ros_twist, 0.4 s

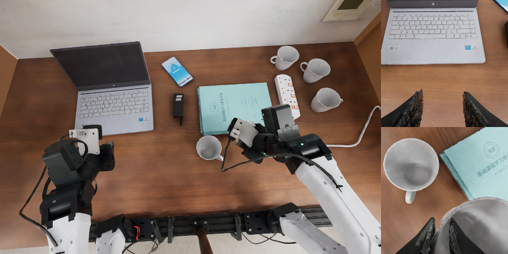R 248 -144 149, 33 36 -87, 84 -53 10, 13. L 257 287 174, 70 0 -71, 1 -100 1, 42. Camera 66 25 789, 36 -2 -93, -6 -100 -1

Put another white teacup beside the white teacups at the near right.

right_twist: {linear: {x: -0.032, y: -0.005, z: -0.128}, angular: {x: -0.02, y: 0.03, z: 0.04}}
right_gripper: {position: 0.000}
left_twist: {linear: {x: 0.000, y: 0.000, z: 0.000}, angular: {x: 0.00, y: 0.00, z: 0.00}}
left_gripper: {position: 0.042}
